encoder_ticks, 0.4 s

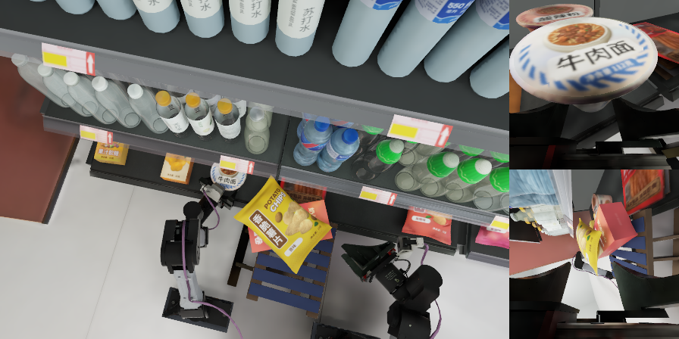R joints -7 62 60 -33 -52 61, 276 -132 314, 60 72 -35, -22 -27 -93, 87. L joints 15 127 34 84 38 6, 438 263 23, 91 -39 -13, -39 -92 -1, 87. Camera 218 113 1262, 23 5 -97, 22 -97 0
1966,2754,2733,1670,1459,2741,87,2218,3496,2431,3007,2476,2120,87

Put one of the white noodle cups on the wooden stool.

1966,2754,2730,1670,1460,2742,87,2216,3487,2428,3001,2474,2118,65
